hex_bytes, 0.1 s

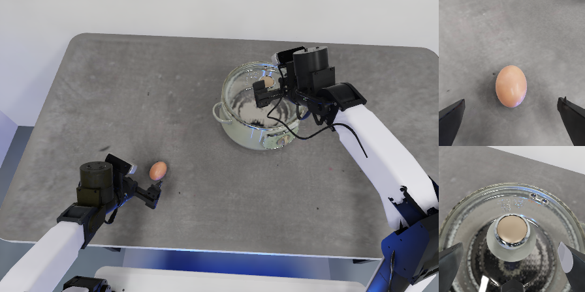R 144 571 468, -26 67 69, 94 2 34, 88. L -189 721 280, 35 70 62, 88 -1 -48, 88. Camera 795, 1 89 46, 100 -1 0

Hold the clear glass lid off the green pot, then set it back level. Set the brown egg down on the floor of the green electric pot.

7FD800803800800800000800800800800800800000
